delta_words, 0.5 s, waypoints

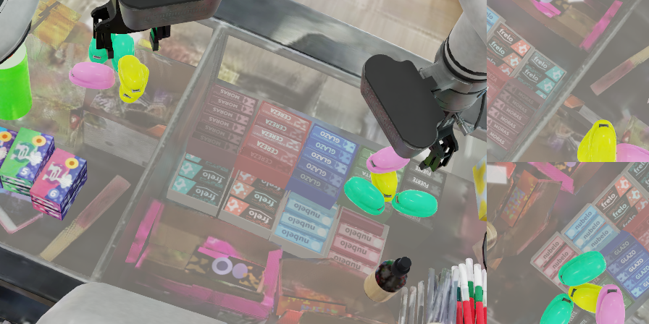R 336 610 422, 19 97 17, -46 -6 89, 57. L -18 616 524, 2 99 12, -94 6 -33, 51. Camera 709, 17 85 51, 98 -19 0

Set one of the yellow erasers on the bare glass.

R right 0 close 1 L right 4 down 34 near 6 tipnear 1 cw 1 close 7
